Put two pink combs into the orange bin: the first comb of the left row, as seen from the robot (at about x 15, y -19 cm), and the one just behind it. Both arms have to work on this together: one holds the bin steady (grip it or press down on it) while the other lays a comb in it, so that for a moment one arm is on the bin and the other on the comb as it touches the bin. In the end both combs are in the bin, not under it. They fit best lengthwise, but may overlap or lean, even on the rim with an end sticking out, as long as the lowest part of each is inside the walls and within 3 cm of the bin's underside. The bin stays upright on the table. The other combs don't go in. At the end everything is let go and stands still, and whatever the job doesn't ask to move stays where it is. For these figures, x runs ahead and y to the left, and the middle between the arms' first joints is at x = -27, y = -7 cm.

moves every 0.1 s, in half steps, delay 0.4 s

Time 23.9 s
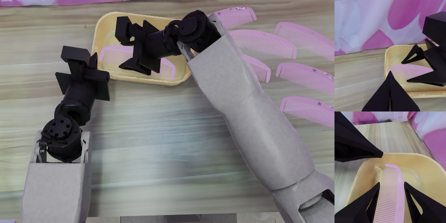C580 R480646311422563503507504600058e572610213 L467634306512541590599500486000e464611148

R517512506
R517512506
R517512506
R516510504
R513508504
R507504501
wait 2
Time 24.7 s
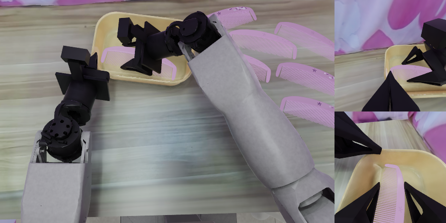C580 R481647311422563502507504600058e573609213 L467634306512541590599500486000e464611148

hold
R500498500500498500514
R500498500500500500511
R501484501500500500508
R501470499
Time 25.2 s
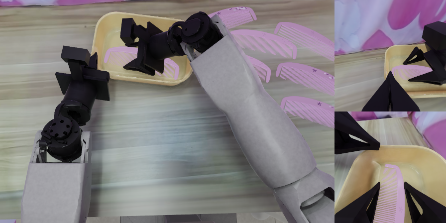C580 R482648312423563503507504600058e573610213 L467634306512541590599500486000e464611148

R504432499e524498510
R506404497e528498514
R517388503503496500500
R521388504
R544424505503492500500
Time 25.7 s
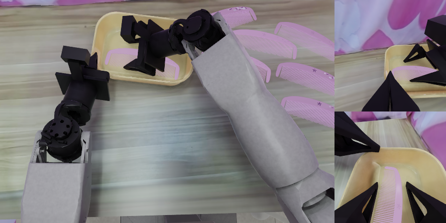C580 R483645312423564504508504600068e575609214 L467634306512541590599500486000e464611148

R562458503501486501500
R548490503500490500500
R524500504
hold
R489498491
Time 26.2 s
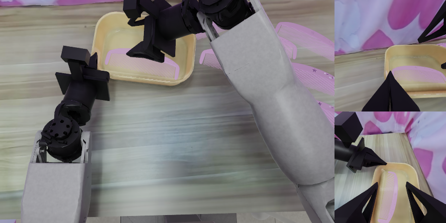C580 R489622311423563500502503600068e582608218 L467634306512541590599500486000e464611148

R492496497
R494496497
R496496499
hold
R510504501500502500500e504502496
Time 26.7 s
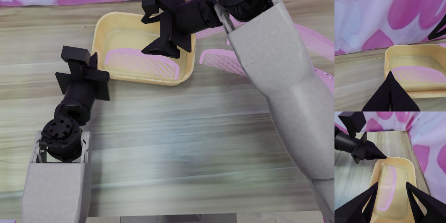C580 R495622313423564498500503600068e587608219 L467634306512541590599500486000e464611148

R547514505499506499500e520506483
R595530508497510497500e540510466
R641548510496516493500e561512454
R673560504496518487500e577510444
R678560493496516487500e578508440
R660548486497514489500e571504444
R627536484497510489500e558500454
R584522488500506492500e541498471
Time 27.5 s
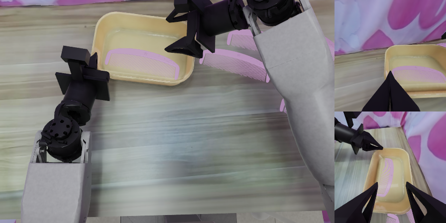C580 R512625315424564504508504600068e593609214 L467634306512541590599500486000e464611148

R534510489e520498486
R509502494
hold
R504500501
R504500501
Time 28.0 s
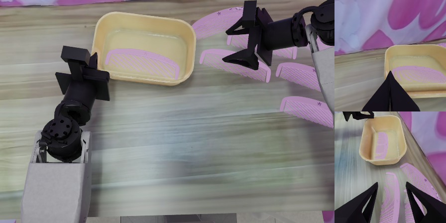C580 R543635313429570510518505598068e606610204 L467634306512541590599500486000e464611148

R504500501
R504500501
hold
hold
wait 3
R497526500500500500507
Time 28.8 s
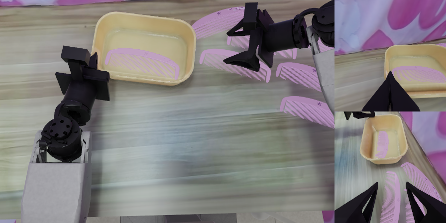C580 R544635313430570510518505598068e606610203 L467634306512541590599500486000e464611148

R493550501500500500507
R493568499497502500505
R490568496
R486550494
R482536493
R486520494
R493514496
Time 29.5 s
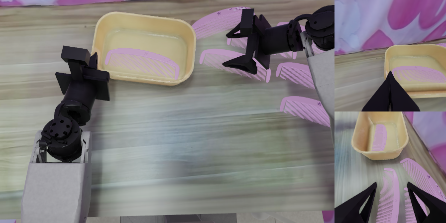C580 R545643314431571511519503598074e606610203 L467634306512541590599500486000e464611148

R496514496
R499516493
R500516492499502501472
R501514493499502501472
R499510496499500501484
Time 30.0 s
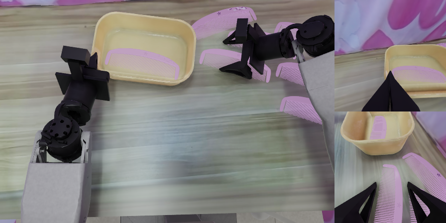C580 R545650314431571510518504598074e605610202 L467634306512541590599500486000e464611148

R496506496499500501490
R494506497499500501490
R494506497499500501490
R493506496
R494506497
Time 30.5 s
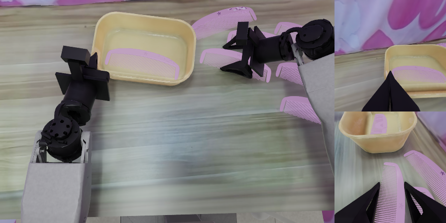C580 R546651313430571510518504598058e605611201 L467634306512541590599500486000e464611148

R494506497
R494504497
R494504497
R497504497
R497504497
hold
R492482500
R484462501
R483426503
R484394507
R489380508
R493380513
R462414510
